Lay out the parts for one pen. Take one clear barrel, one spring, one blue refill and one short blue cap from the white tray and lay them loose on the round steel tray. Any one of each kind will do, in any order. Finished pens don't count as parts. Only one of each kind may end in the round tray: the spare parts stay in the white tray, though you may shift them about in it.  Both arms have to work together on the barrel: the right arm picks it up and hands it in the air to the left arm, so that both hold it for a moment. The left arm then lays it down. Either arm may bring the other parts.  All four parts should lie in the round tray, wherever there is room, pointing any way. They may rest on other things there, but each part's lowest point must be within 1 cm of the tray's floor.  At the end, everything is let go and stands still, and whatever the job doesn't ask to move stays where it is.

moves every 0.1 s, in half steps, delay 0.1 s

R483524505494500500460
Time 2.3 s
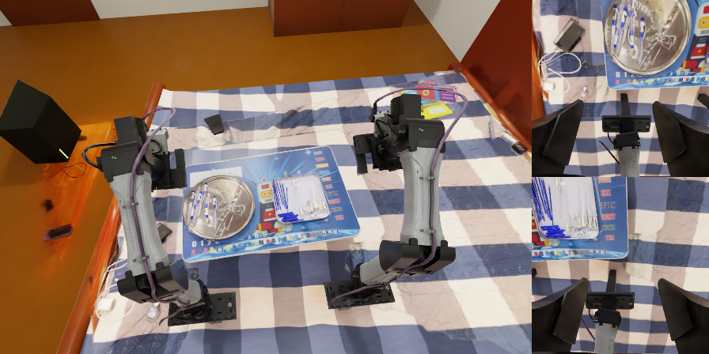C558 R573670363494590544599500513087 L428670350498589545600498509087

R466548511490502498460
R453564515487502498460
R450564521489506500474
R456562526490510498481
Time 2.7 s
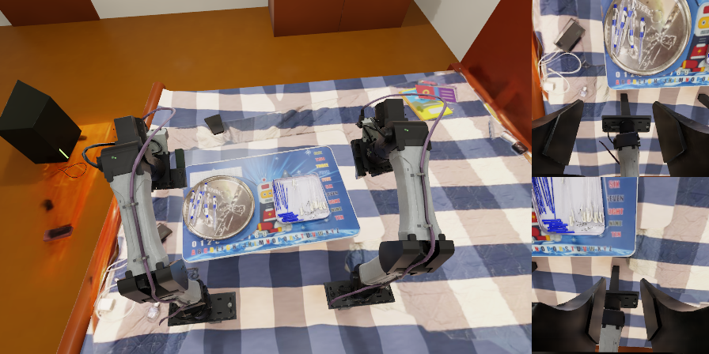C558 R566679364492593536599502516030 L428670350498589545600498509087

R459564529492512497493
R456570529489510497500
R454570528489510497500
R454568528489510497500
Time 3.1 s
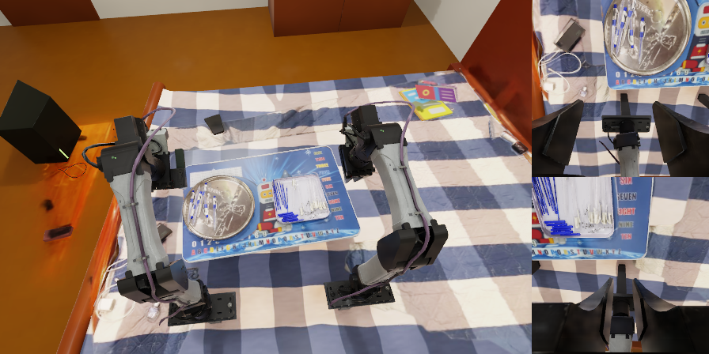C558 R558690367493595529599502515024 L428670350498589545600498509087

R453570526489510497500
R453572526487510496500
R456570524487510496500
R455572522487510496500
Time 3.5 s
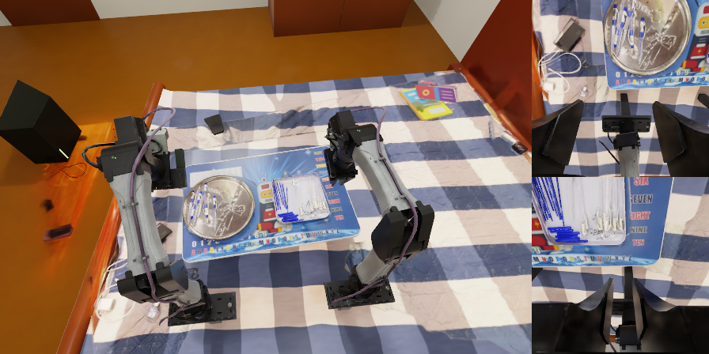C558 R550701370495597522599502513024 L428670350498589545600498509087

R453574521486510497500
R453572518486510497500
R453574518484508496500
R452574516484508496500
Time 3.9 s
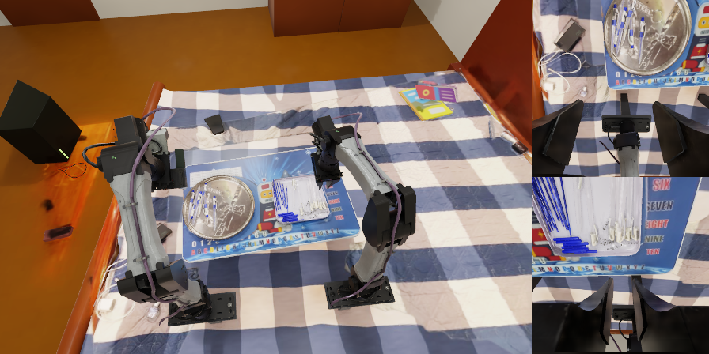C558 R542712373496599515599503511024 L428670350498589545600498509087

R453572515484508496500
R450570518486508497500
R450564521487508498500
R450556524490508498500
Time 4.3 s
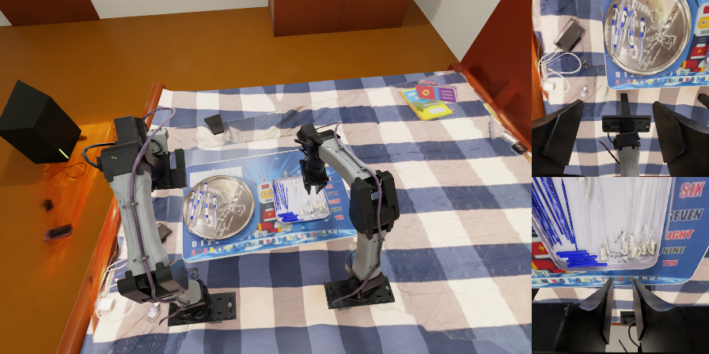C558 R535725375498600506600501509024 L428670350498589545600498509087

R462538515492506500500
R473534510493506501500
R482530504493504501500
R484532504493504501500
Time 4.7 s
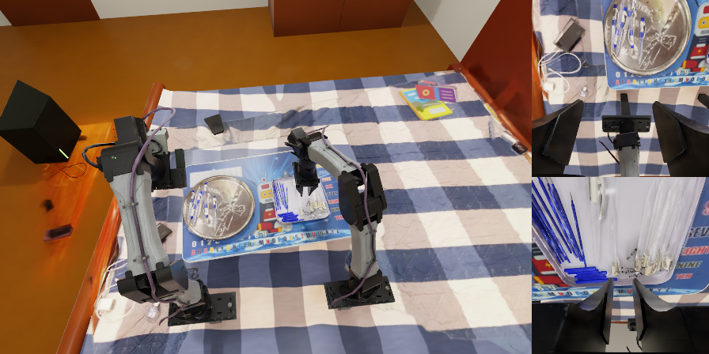C558 R531731378499600503600501508024 L428670350498589545600498509087

R484534501492504500500
R483530500492504500500
R484524498493502501500
R484520498493502501500
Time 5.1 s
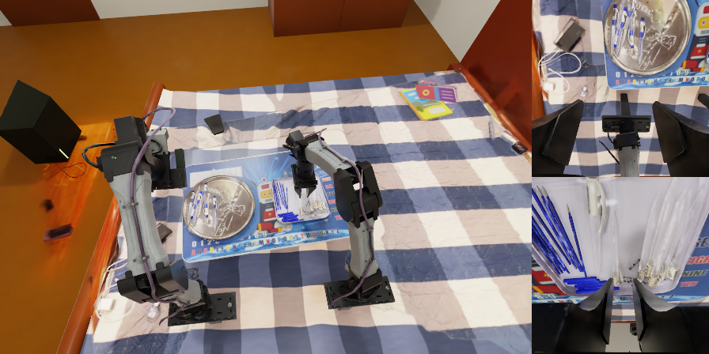C558 R530737378500600501600500507024 L428670350498589545600498509087

R484518498493502501500
R486520497493502501500
R484518496493502501500
R487510496493502501500
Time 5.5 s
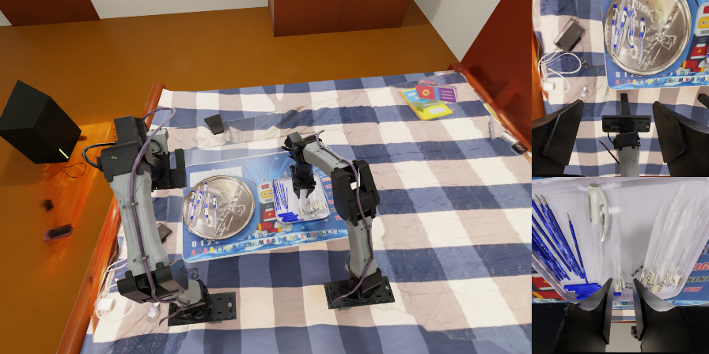C558 R529739379500600501600500507024 L428670350498589545600498509087

R489506494493502501500
R490504493493502501500
R490504493493502501500
R490504493493502501500
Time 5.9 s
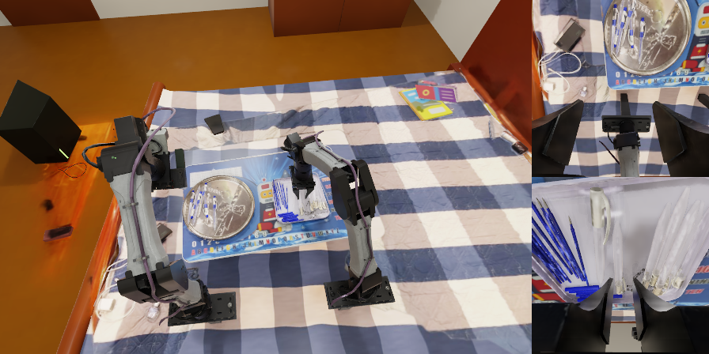C558 R529740379500600501600500506024 L428670350498589545600498509087

R494502491493500501500
R499500487494500500500
R502498487
R503498489
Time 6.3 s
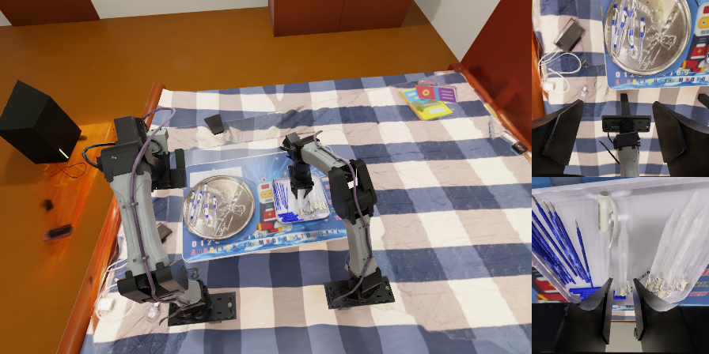C558 R528740379499600499600501506024 L428670350498589545600498509087

R503498492
R503498494
R503500497
hold
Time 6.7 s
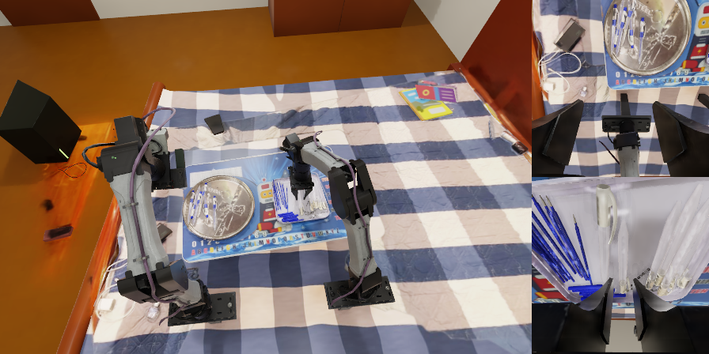C558 R528740378499600498600501506024 L428670350498589545600498509087

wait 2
R500506500500500500494
R501512501500500500494
R501514501
R501518501
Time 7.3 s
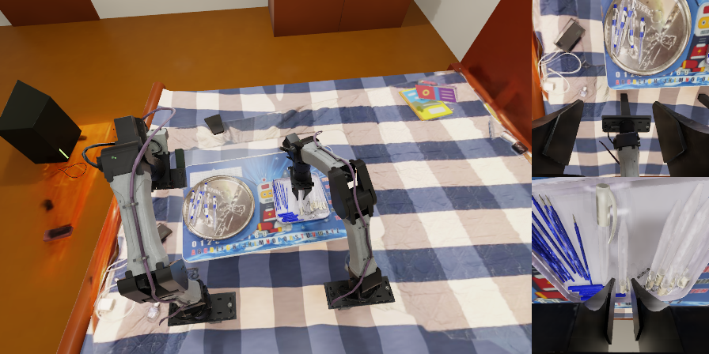C558 R528740378499600498600501506019 L428670350498589545600498509087

R501524501
R501526501
R501532501
R500534503
R499532504
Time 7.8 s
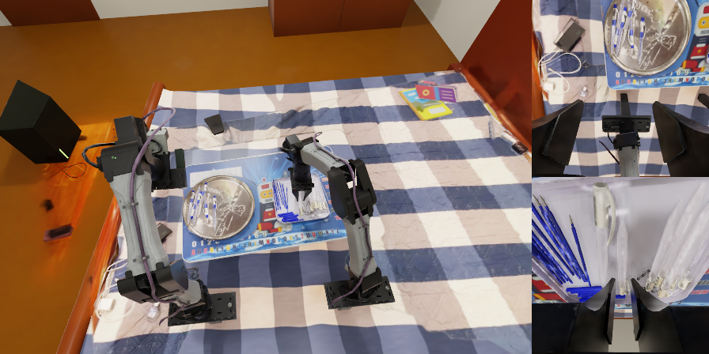C558 R528742377500600497600500506019 L428670350498589545600498509087

R499528507
R499526507
R500526506
R499526504
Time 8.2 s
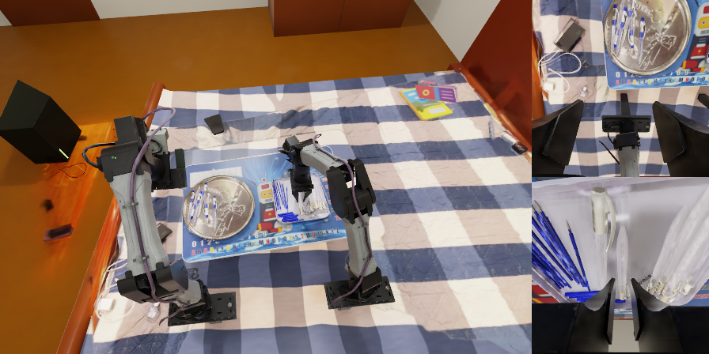C558 R528744378500600497600501506018 L428670350498589545600498509087

R499526504
R499528504
R499528504
R499528504
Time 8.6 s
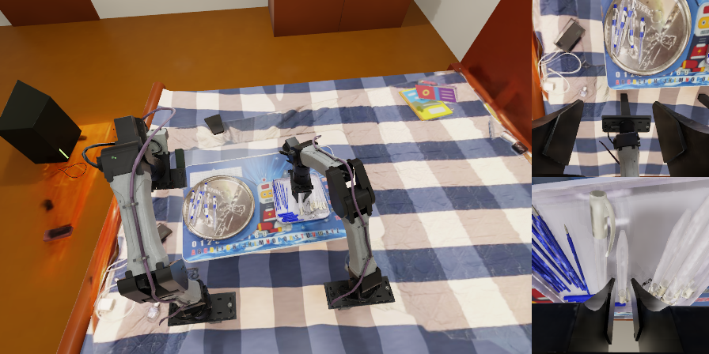C558 R528745378500600497600500506018 L428670350498589545600498509087

R499526504
R499528504
R499530504
R500500500500500500500
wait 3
R500502500500500500482 L500500500500500500460
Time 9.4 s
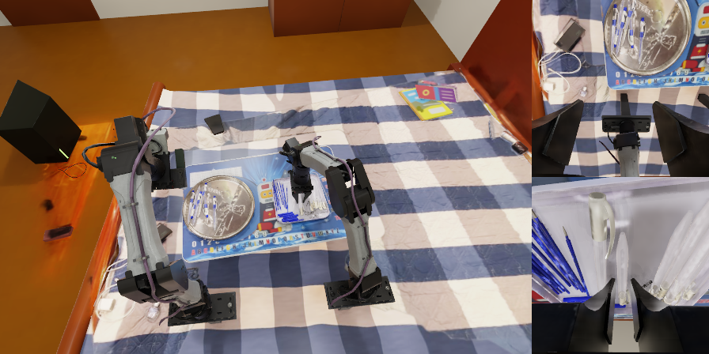C558 R528745378500600497600500506018 L428670350498589545600498509087

R500502500500500500482 L500500500500500500460
R499502501500500500491 L500500500500500500460
R499502501500500500491 L500500500500500500483
R500502500500500500491 L500500500500500500490
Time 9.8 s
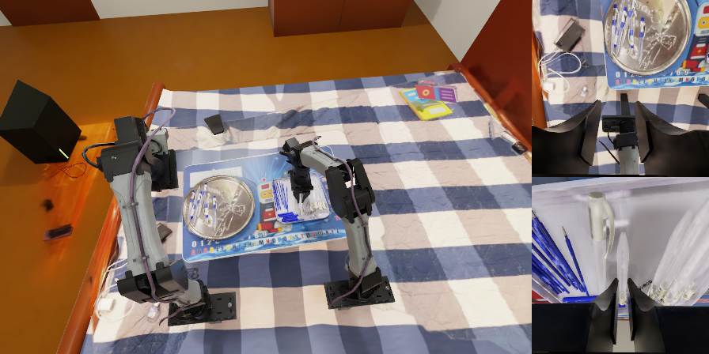C558 R528745377500600497600500506010 L428670350498589545600498509033

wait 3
L524518504496502490500
L549536508490506482500
L571552512486508472500
R496478501500500506491 L583554516486510466500
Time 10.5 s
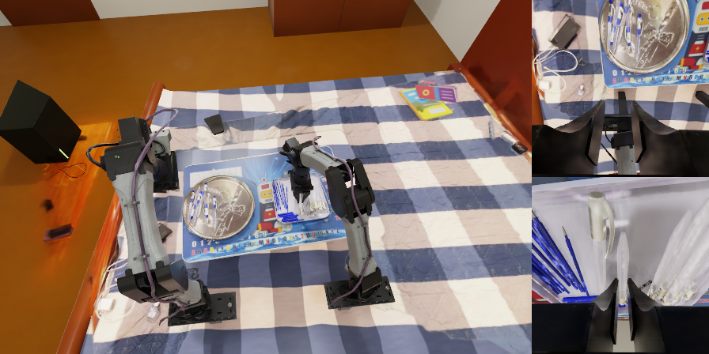C558 R528745377500600497600500506010 L432674350503591540600493507033

R492454500500500514491 L585554521486508463500
R487432498498500518491 L585554521486508463500
R476424498501500527491 L587554521486508463500
R467418498504500533491 L589554519486508463500
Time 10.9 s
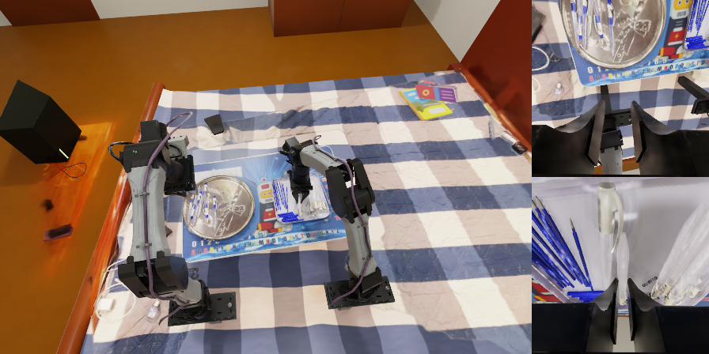C558 R525743376494600493600506506010 L444683352519593532598479504033

R463418497504500538491 L590552518486506460500
R455420497507500541491 L590552518486506460500
R451428495505500542491 L590550518485506459500
R446436494507500544491 L590550518486508460500
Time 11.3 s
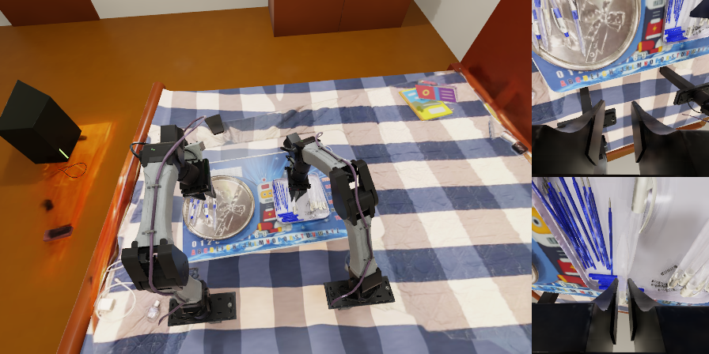C558 R519737375479597492597522505010 L456692354535591524593464503033

R443444494507500544491 L593550518485508459500
R439446495508502545491 L593548515485508459500
R434444501509502547491 L593546515485508459500
R432440502509502550491 L592546514483508457500
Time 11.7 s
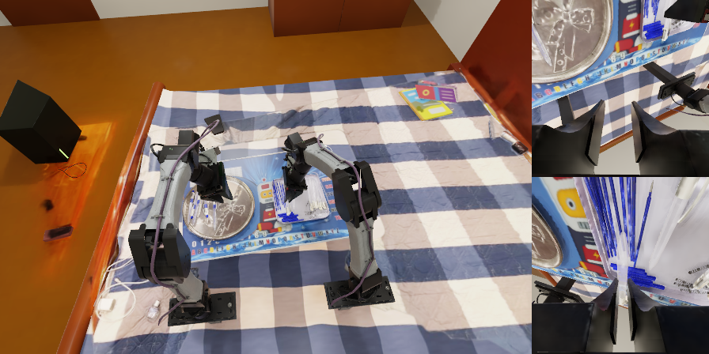C558 R512734372463592489593538503010 L468701357550586515586449503033

R428438503511502551491 L592546514482510456500
R428438501512502550491 L588542512482508459500
R425434501514502551491 L586544508486506466500
R422432501512502552491 L586544505490504470500
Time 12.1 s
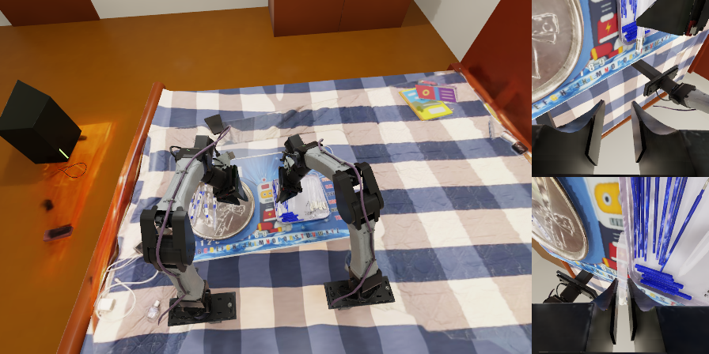C558 R504732370447584489584554500010 L479710359563578506578437504033

R426430505514500551491 L579540504492504474500
R445436509514500540491 L571538506495502480500
R462442512515500530491 L558534505494500486500
R477446514515500521491 L549530502494500489500
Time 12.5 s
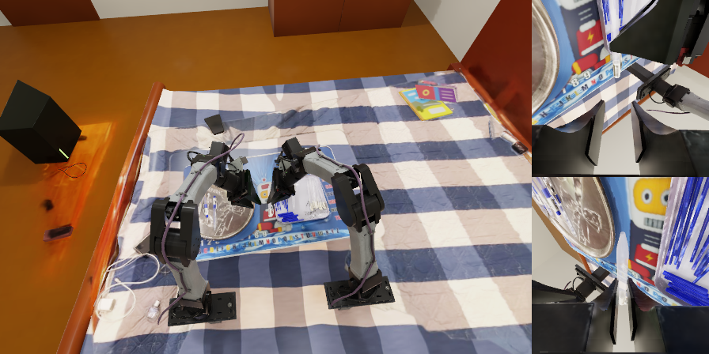C558 R497730369435575489576565498010 L489717360568574504573432504033

R483448511515500519491 L542524500496500490500
R487450510515498516491 L535522499494500491500
R489452508514498514491 L528520495494500491500
R491458508513498513491 L526518495493500493500
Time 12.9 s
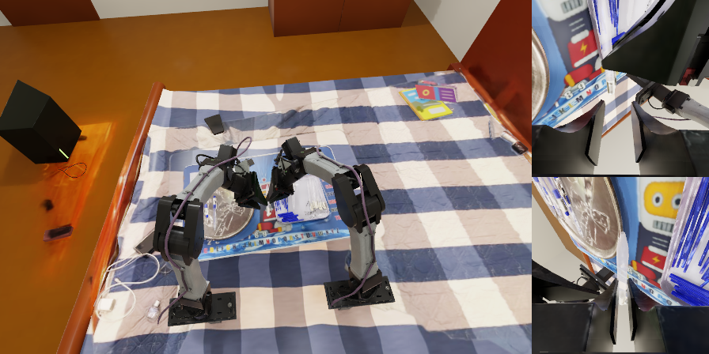C558 R496727370432573491573568500010 L494720361569573505573431503033

R494472506508498509491 L524518490493500493500
R497490503 L524518490493502493500
L524518490492502494500
R503506500 L520514492492502494500
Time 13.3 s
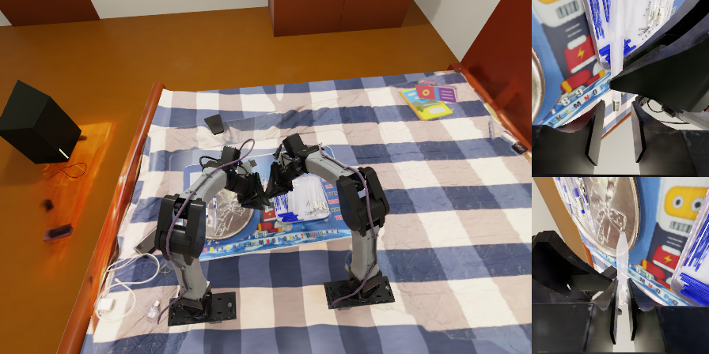C558 R495723371429570494570571503010 L496722361569572505572431503033

R503506500 L516512490492502494500
R503506500 L511508489493502496500
R503506500 L510506487493502496500
R501506499 L510506487493502496500
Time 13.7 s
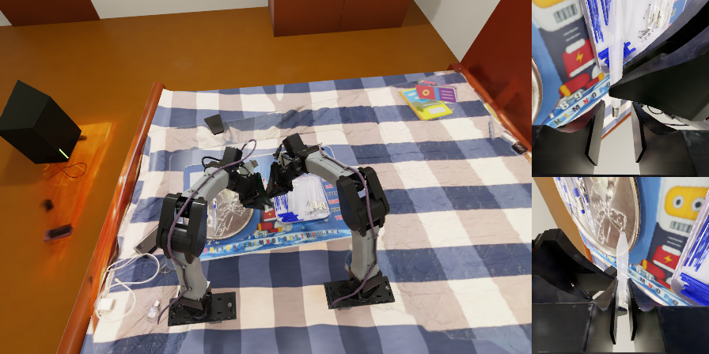C558 R495723371429570494570571503010 L497723362569572505572431504033

R501506499 L509506486493502496500
R501506499 L509506486493502496500
R501506499 L507502490494502494500
R501506499 L504500496
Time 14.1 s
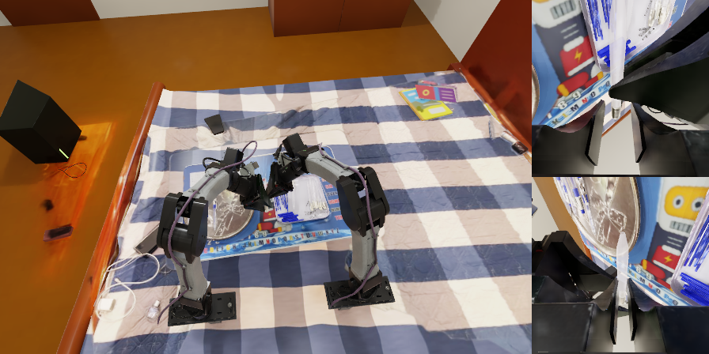C558 R495723370429570494570571503010 L498724360570571503571430505033

R500506500
R501504501
R501504501
hold
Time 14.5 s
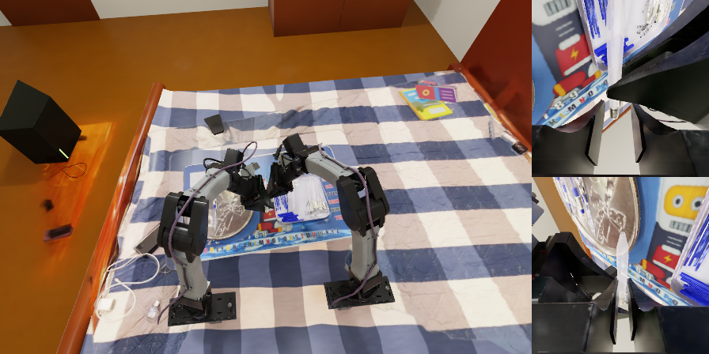C558 R495723370429570494570571503010 L498724360571570502570429505033

hold
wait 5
L497502500501500501468
L494506500501500501468
L494506500501500501484
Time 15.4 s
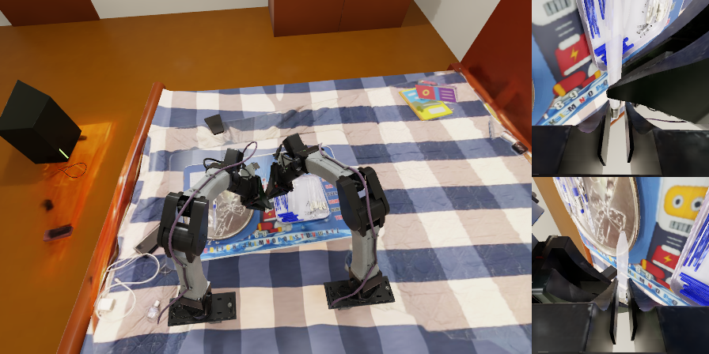C558 R495723370429570494570571503010 L498724360571571502570429505011

L496502499500500500490
L499502499500500500490
L499502499500500500490
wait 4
R500500500500502500514
R500500500500502500510
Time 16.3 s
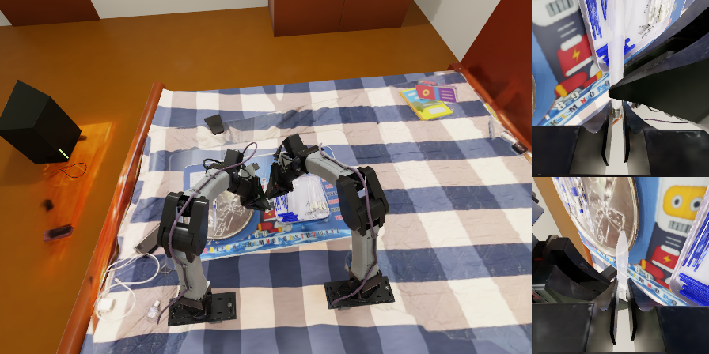C558 R495724370429570493570571503011 L498725360571570502570429505011

R500500500500502500508
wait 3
R524488510501502493500
R551476518502502484500
R558484527502502473500 L469502502498500516490
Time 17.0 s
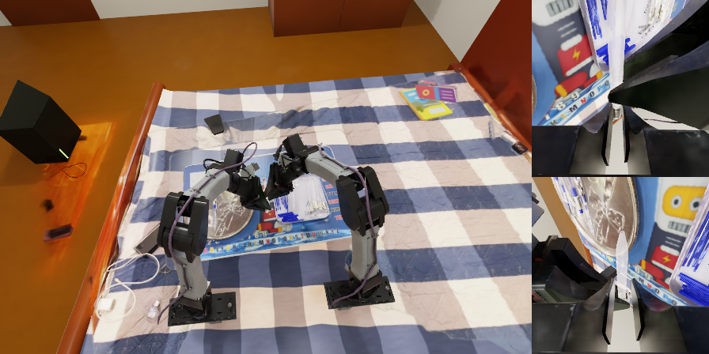C558 R496723371430572493572570502020 L498725360571570502570429505011

R562494535503502463500 L436506506498500530491
R549510522500500466500 L436506509498498533491
R545530512496498462500 L423506516500498540491
R549536513495498458500 L415510513498500547491
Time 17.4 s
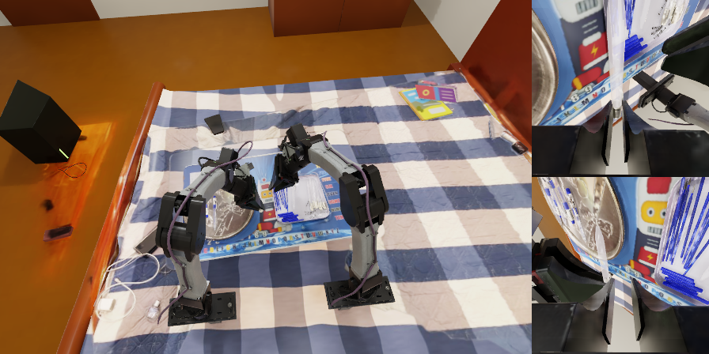C558 R502722377440580497580560502020 L490725361564577503577436507011

R542528515498498463500 L425510509497502542491
R544526516499498462500 L416510509495500547491
R547528516498500458500 L408512506494500551491
R539524515498498463500 L419508506497500545491
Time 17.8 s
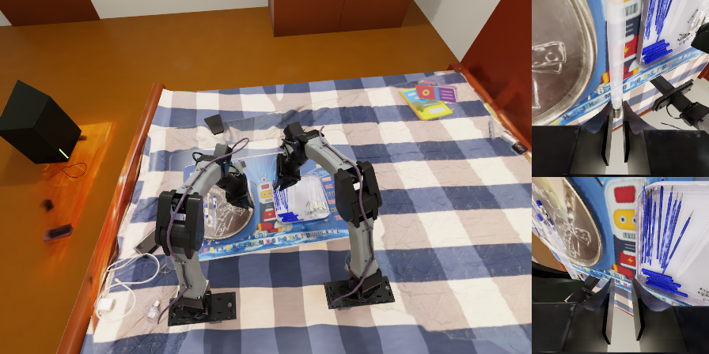C558 R506726382454589498589546501020 L480727363549587502587451508011

R542530515498498460500 L412508508497500548491
R547532513496500456500 L405510506495502552491
R540526509498498460500 L418508508497502545491
R537532506496498459500 L418524508497500548491
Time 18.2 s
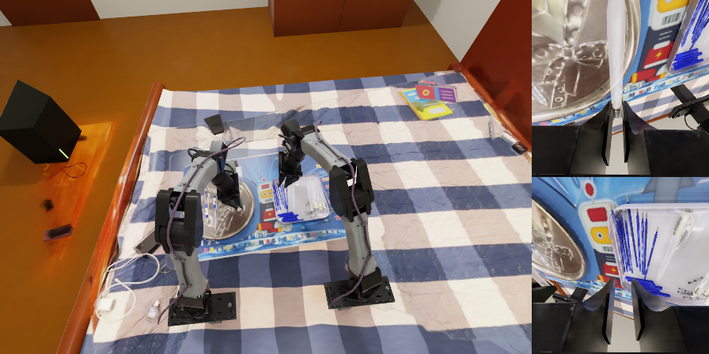C558 R511730387469595500595531500020 L469729364532595501594468509011

R535534499495498458500 L424534505495500549491
R533532502496498462500 L433536506495500547491
R528530495495500466500 L448540507497500540491
R527526490496502470500 L462536507500502531491
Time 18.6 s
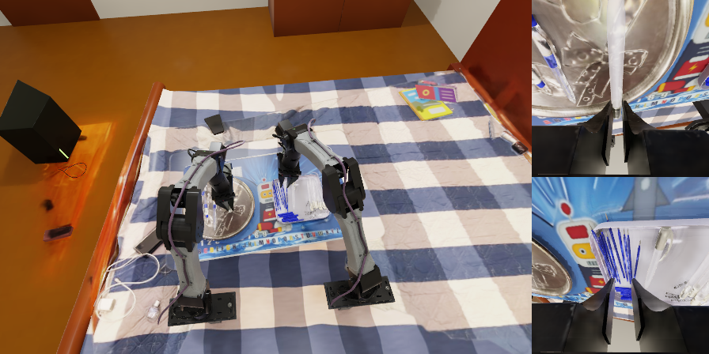C558 R513736389483599499599517501020 L461735364516599498598484511011

R521520490497502475500 L472536508501502527491
R518518490496500479500 L477536505500500523491
R516516490496500482500 L482534504500500520491
R516514490495500483500 L486528503501500518491
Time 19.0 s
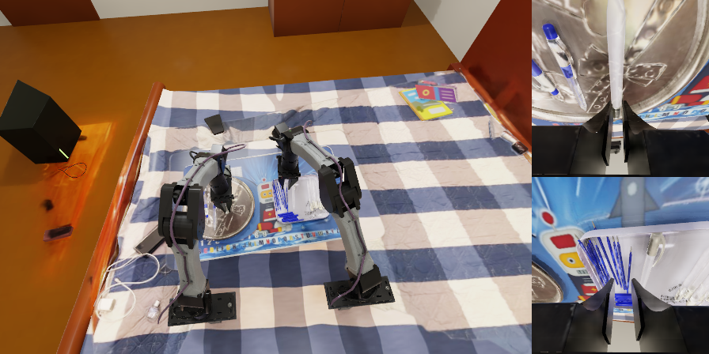C558 R514739389490600499600510500020 L459739365510599498599490510011

R516512490496502484500 L487524501501500518491
R514510492496502484500 L489524503500500517491
R513510490496500484500 L489526503500498517491
R511510492496500484500 L489522503500498517491
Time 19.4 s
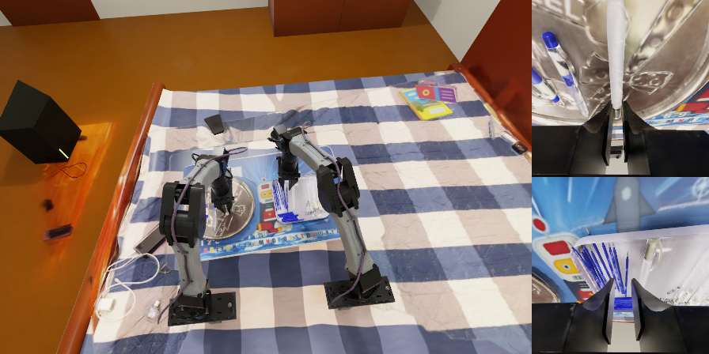C558 R515740389494600499600506500020 L458742365508600498599492510011

R511506489496500487500 L489516500498498516491
R511502489496500490500 L490508501500498514491
R511500489496500490500 L492506500501498513491
R513500487496500490500 L492506500501498513491
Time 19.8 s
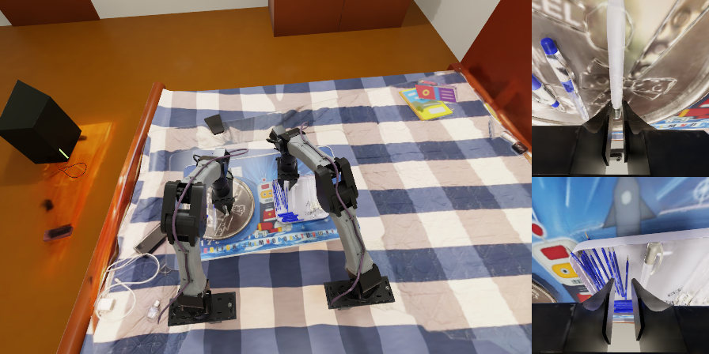C558 R515741389495600499600505500020 L458743365506600498599494510011

R513500487496500490500 L492506500500500511491
R510498490496500493500 L492502500500500511491
R507500493497500494500 L493502501500498508491
R504500496 L494502500
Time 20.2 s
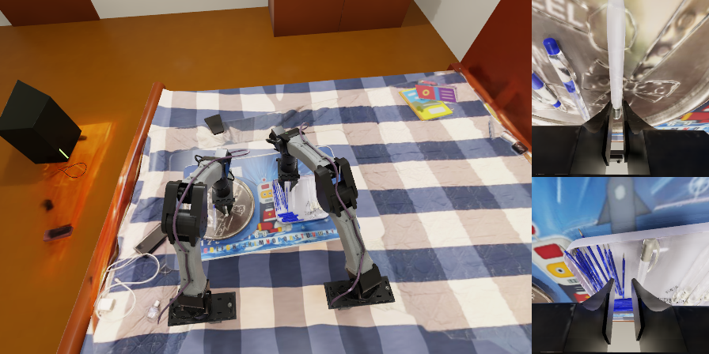C558 R516741388498600498600502500020 L457744365502600498599498510011

hold
hold
hold
hold
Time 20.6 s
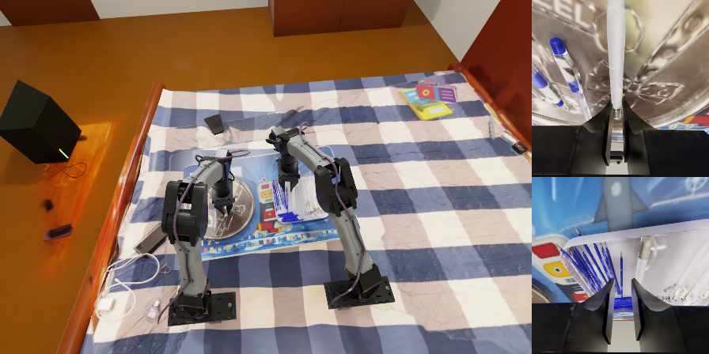C558 R516741388499600498600501500020 L457744365500600498599500511011

hold
R497510503500500500489 L501498501499502499515
R497520506499498501489 L501498501499502499515
R497520506499498501493 L499468501501502499513
R496514507 L496436501506504497500
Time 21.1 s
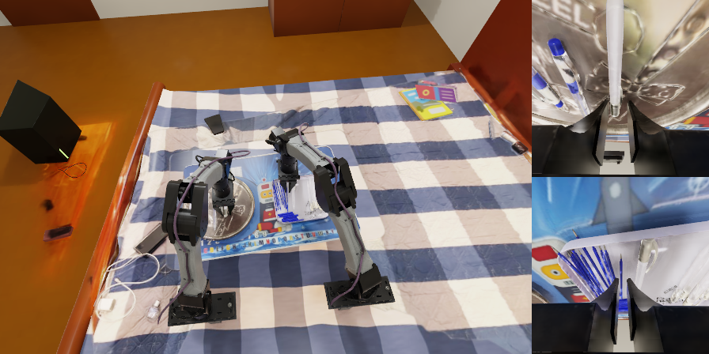C558 R516744387500600496600499500009 L457745364500600498599500511024

R494506508 L491406503510506499500
R494500511504498504500 L493410504511506497500
R494500511506498503500 L473404504517508497500
R494502511506498503500 L449408499518510499500
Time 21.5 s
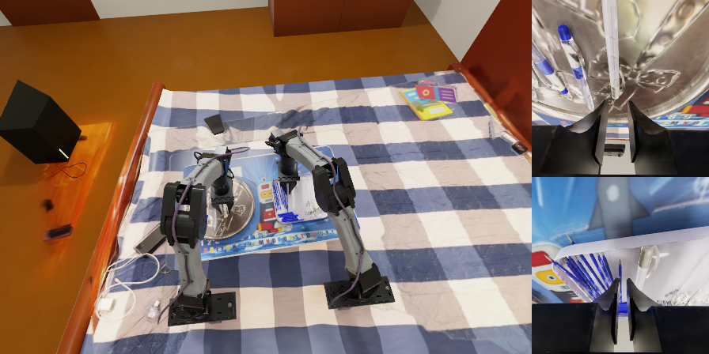C558 R517744387501600495600499500009 L456737365500600500600500509024

R494504511504498504500 L431406495521512499500
R494506511504498504500 L415414493521514499500
R494508511506498503500 L414426489521516499500
R494508511504498504500 L414440484520518500500
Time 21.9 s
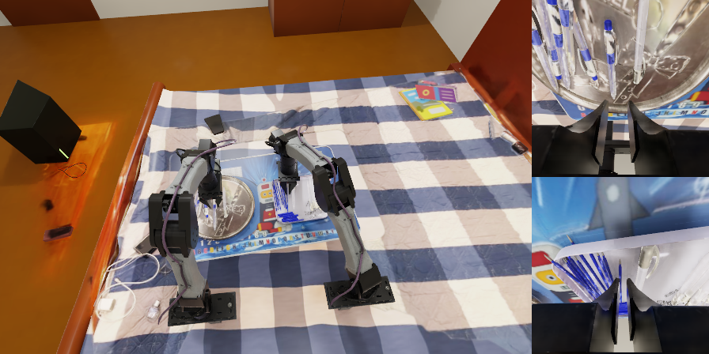C558 R517744387501600495600499500009 L444727366500600510600499507024

R494508511504498504500 L441458482513516499500
R494508508504498504500 L442458484516518499500
R494508511504498504500 L438454488518518496500
R496506510504498504500 L432450488521518496500
